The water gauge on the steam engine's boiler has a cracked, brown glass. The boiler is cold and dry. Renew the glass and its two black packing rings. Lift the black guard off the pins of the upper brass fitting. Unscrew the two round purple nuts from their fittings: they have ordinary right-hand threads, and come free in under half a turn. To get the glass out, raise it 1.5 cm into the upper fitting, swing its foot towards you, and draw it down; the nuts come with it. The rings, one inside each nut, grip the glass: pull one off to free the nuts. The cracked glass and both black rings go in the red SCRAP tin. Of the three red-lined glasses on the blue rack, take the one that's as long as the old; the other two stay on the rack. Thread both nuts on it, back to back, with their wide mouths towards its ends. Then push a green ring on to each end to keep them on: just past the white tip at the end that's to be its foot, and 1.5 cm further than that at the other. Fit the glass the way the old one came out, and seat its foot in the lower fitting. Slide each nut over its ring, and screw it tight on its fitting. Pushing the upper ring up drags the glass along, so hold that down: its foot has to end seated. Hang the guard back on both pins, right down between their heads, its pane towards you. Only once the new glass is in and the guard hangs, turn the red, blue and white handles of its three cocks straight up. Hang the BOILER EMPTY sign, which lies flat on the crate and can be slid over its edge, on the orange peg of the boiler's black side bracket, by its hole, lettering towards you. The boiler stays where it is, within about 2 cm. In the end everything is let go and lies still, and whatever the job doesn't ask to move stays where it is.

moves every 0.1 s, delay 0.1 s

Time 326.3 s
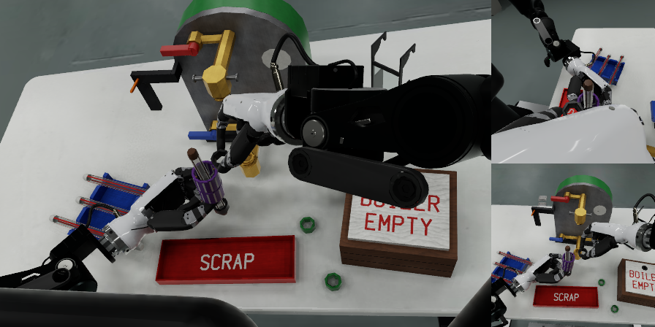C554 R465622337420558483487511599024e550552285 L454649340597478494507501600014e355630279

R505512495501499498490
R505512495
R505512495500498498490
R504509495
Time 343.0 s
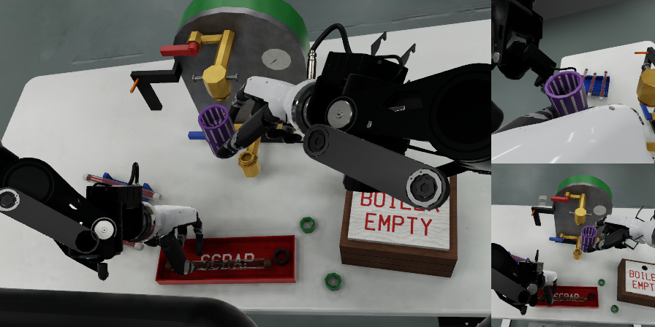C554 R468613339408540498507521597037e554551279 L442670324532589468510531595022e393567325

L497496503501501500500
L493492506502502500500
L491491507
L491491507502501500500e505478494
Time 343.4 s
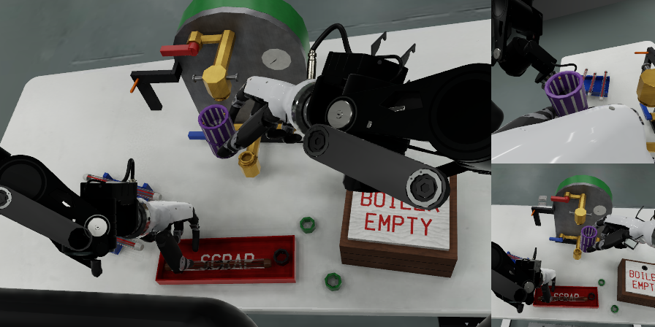C554 R468613339408540498507521597037e554551279 L440668326532589469511529595022e392564324

L492490508503502500500e510475493
L493488509504503501500
L492490508503502501500
L493493505
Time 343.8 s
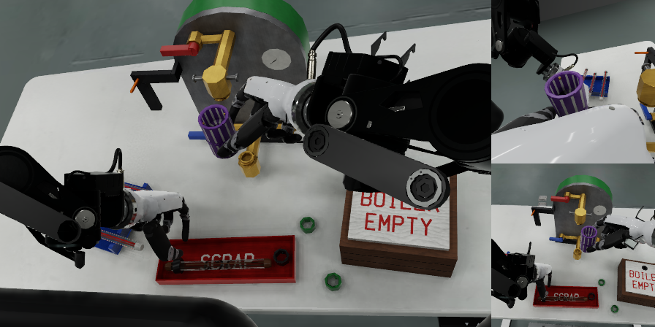C554 R468613339408540498507521597037e554551279 L436664330531591471514526596022e393557322

L493496506501502500506e506486494
L491497508501502501506e507486494
L489495510503502501505
L490496510503502500500
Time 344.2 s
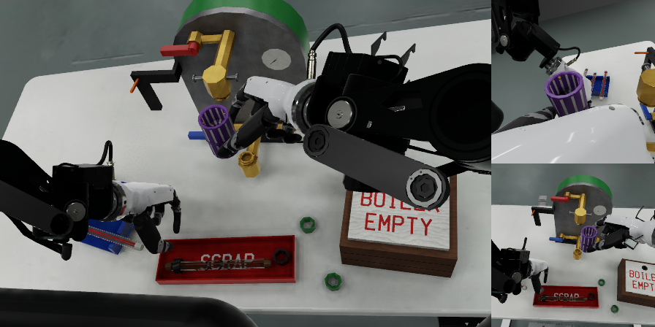C554 R468613339408540498507521597037e554551279 L433662333529592473516524596025e393553320

L489496509502502501500
L489496509
L489496509502502500500
L490497509e500493497
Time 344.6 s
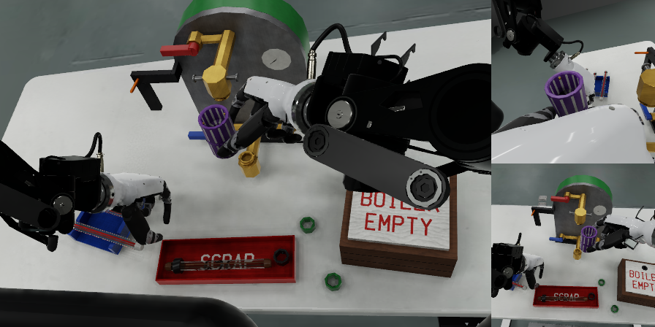C554 R468613339408540498507521597037e554551279 L428661337528593474519521596025e391551319

L490498508502501500500e501494497
L490498509503502501500
L490498509
L489498509502502500500
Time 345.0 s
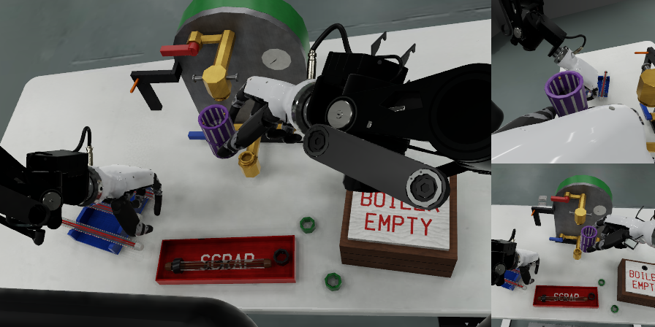C554 R468613339408540498507521597037e554551279 L424660340527593476520519596025e389549319

L489497511502502500500
L489498510502501501500
L489498510502501501500
L490498509502501500500
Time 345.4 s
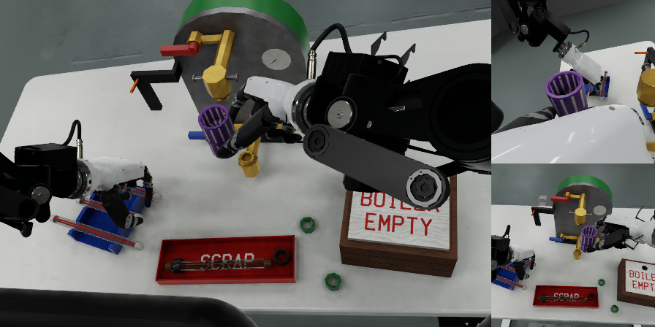C554 R468613339408540498507521597037e554551279 L420660344526594478523516596025e387548318

L490498510502501500505
L490499510502502500505
L489499510502502500500
L489499509502501500500
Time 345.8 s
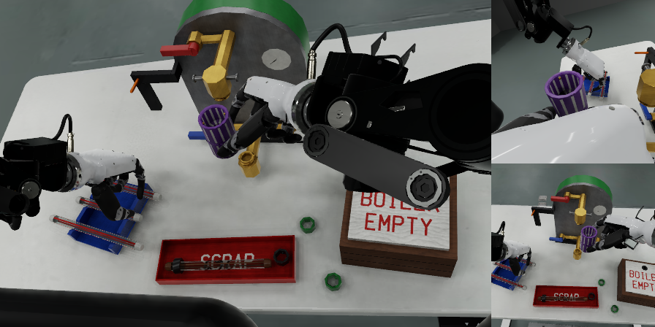C554 R468613339408540498507521597037e554551279 L416659348525595480526513596027e384548318

Re498496500 L489500509502501501500
Re498495500 L489500510502502501500e488503500
L488500509502502500500e486503500
L489500508
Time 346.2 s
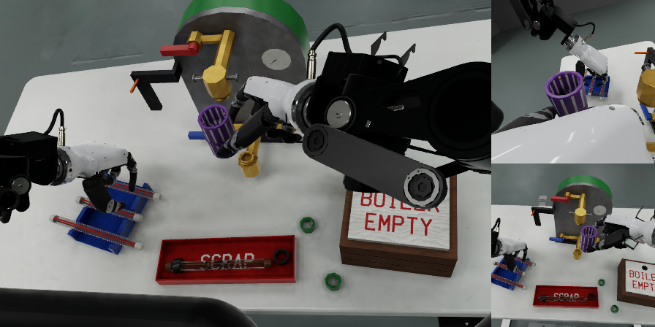C554 R468613339408540498507521598037e554550279 L411659352524596482528510595027e381548318

L490501508502501500500
L489501509
L488502509502501501500
L488502509502501501500
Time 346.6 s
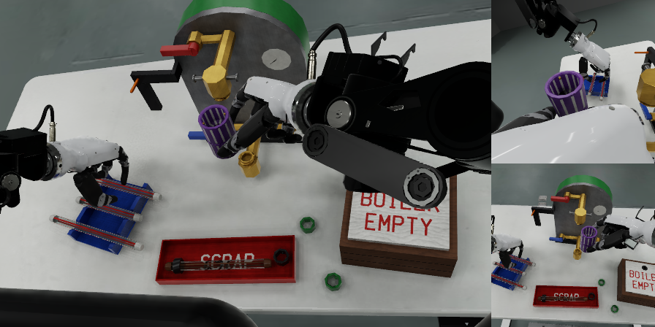C554 R468613339408540498507521597037e553550279 L407659356523596485530508595027e378549317

L489502509502502500500
L489501509
L489501509501501501500
L489501508502502501500
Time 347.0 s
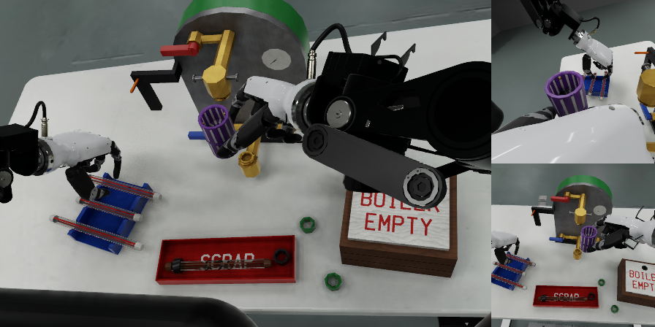C554 R468613339408540498507521597037e553550279 L403659360522597487532506594027e376550318

L491503506
L492504506501501500500
L493504505
L493504505501501500500
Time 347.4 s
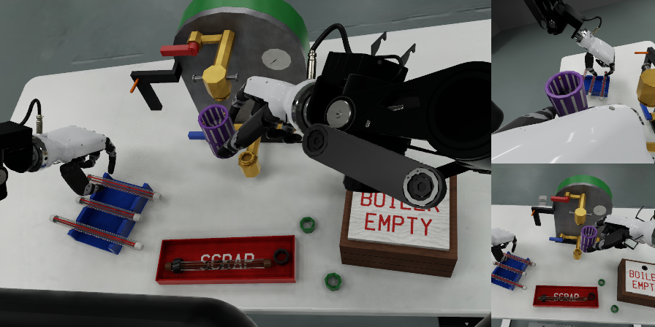C554 R468613339408540498507521597037e553550279 L400660362522597488534504594027e375551318

L494504504
L494504503501500500500
L495503503e492505500
L495503503501501501500e492505500
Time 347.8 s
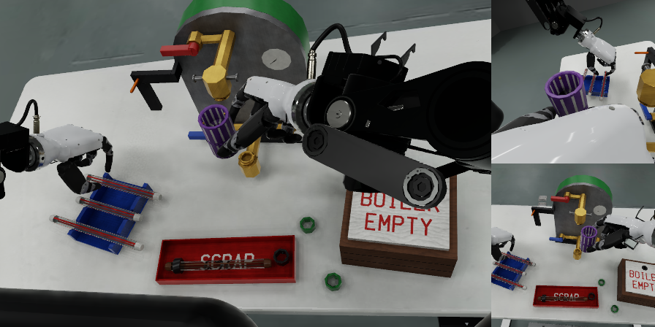C554 R468613339408540498507521597037e553550279 L398661364521597489536503593027e374553318

L496502503
L497502502
L497502503
L498503502501501500500
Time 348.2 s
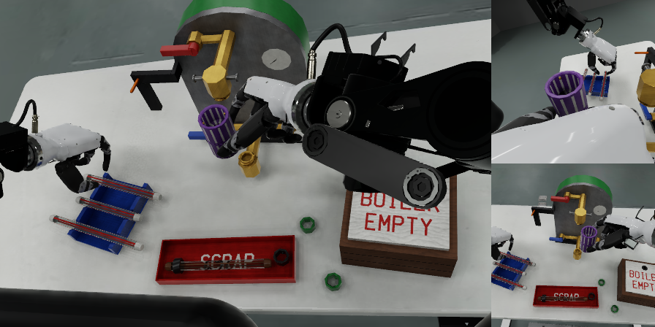C554 R468613339408540498507521597037e553550279 L396662366520597490536502593027e372554318

L498502501
L497502501
L497502502
L496503502
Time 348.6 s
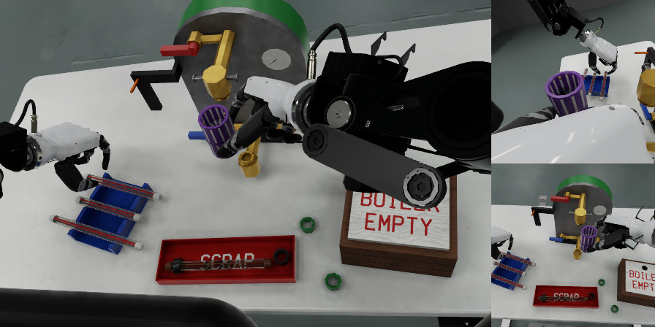C554 R468613339408540498507521597037e553550279 L395662367520597491537501593027e371555319

L496503501500501500500
L497502501
L497502502
L497502502501500500500
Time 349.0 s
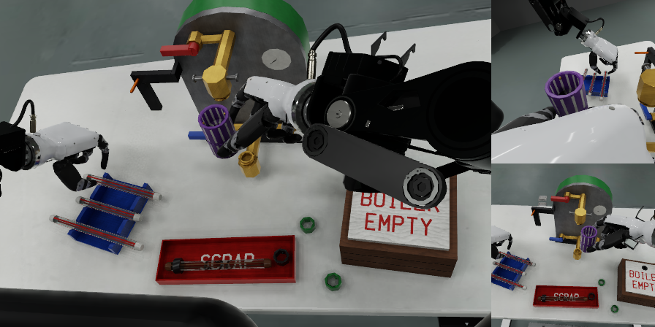C554 R468613339408540498507521597037e553550279 L394663367520597491538501593027e371555319

L498502500
L499502499
L499501499e495502499
Le495502499
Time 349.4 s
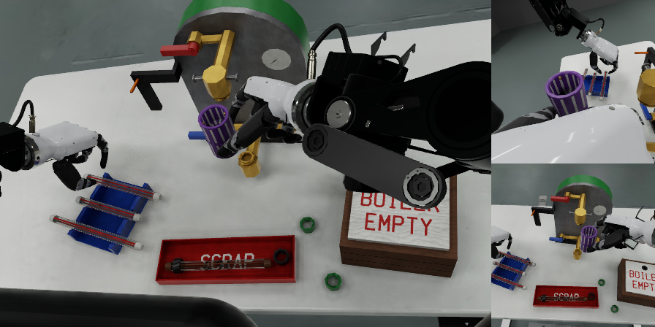C554 R468613339408540498507521597037e553550279 L394663368520598492538500593027e371556319

hold
hold
hold
hold
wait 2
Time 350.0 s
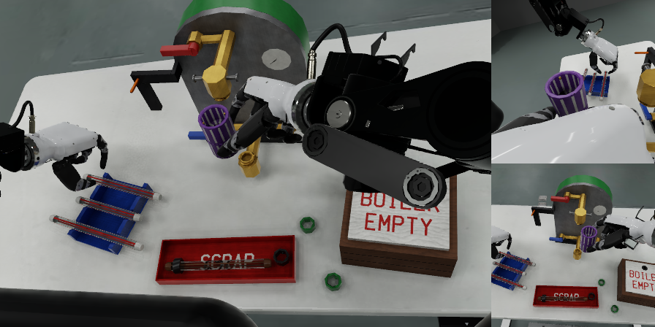C554 R468613339408540498507521597037e553550279 L394663368520598492538500593027e370557319

hold
L501505500
L502510499
L503512500500501500500
L503510500
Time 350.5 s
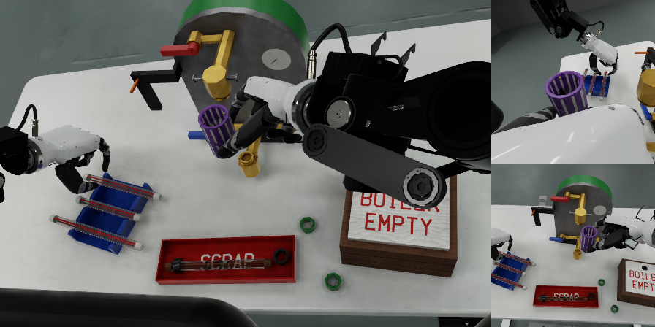C554 R468613339408540498507521597037e553550279 L394667367520598492538500593027e370559320

L503508500
L503507500
L502507501
L502506501
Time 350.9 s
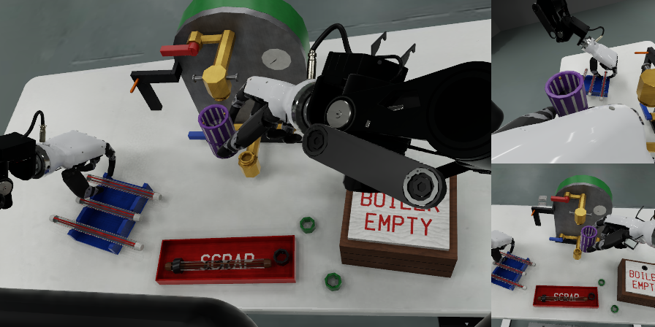C554 R468613339408540498507521597037e553550279 L395670367520598491538500592027e371561321

L501505501e495506500
L501502501e494504499
hold
L499500501500501500469
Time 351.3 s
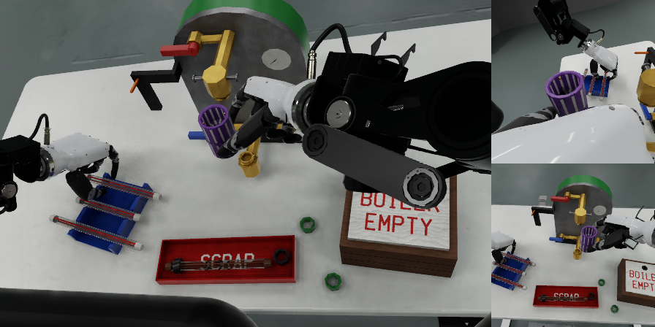C554 R468613339408540498507521597037e553550279 L396671367520598491538500592027e370563321

L500500500500501500469
L500500501500500500491
L500500501500500500491
L500500500500500500491
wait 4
L500495500
L500490500
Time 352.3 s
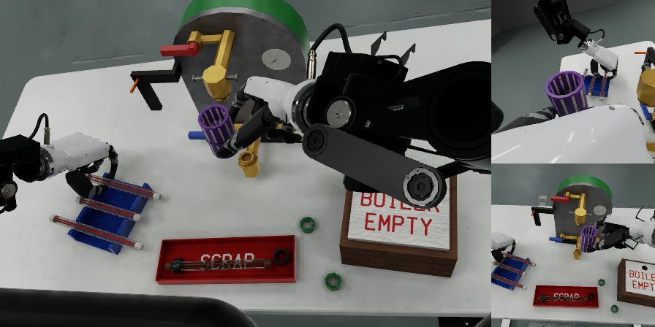C554 R468613339408540498507521597037e553550279 L396671367520597491539500592014e370562321

L500487501
L500486501
L507482497499499492491
L515478493497497484491
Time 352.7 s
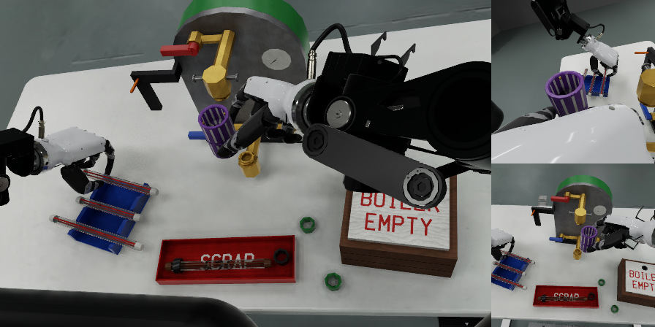C554 R468613339408540498507521597037e553550279 L397665366524596490539500592014e367559319

L520480491496496481491
L524484490496496481491
L526488488496496481491
L526491486496497481491
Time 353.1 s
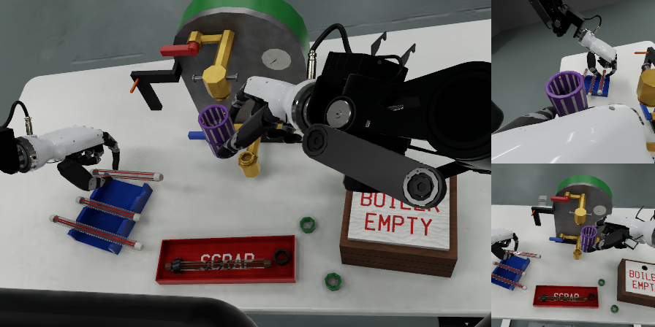C554 R468613339408540498507521597037e553550279 L407658362550585487533495594014e360559315

L526493486496497481491
L526494486495496481491
L527494486495496481491
L527495486495497481491e487522497
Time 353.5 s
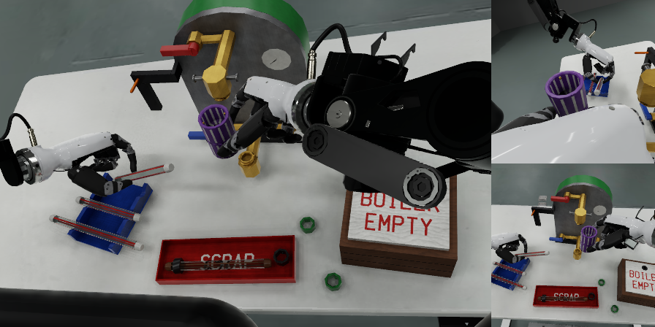C554 R468613339408540498507521597037e553550279 L418654357573567485527493596014e354565314

L527496485495497481491e488525497
L526497485495496481491
L527497485495497481491
L529498484495497481491
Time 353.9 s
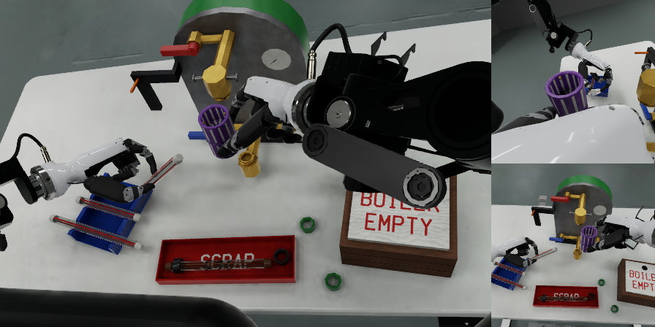C554 R468613339408540498507521597037e553550279 L430652351589543485520492598014e351575313

L529499485495497481491
L529499484495498481491e497540496
L529499485495497481491e498543492
L527501485494496481491
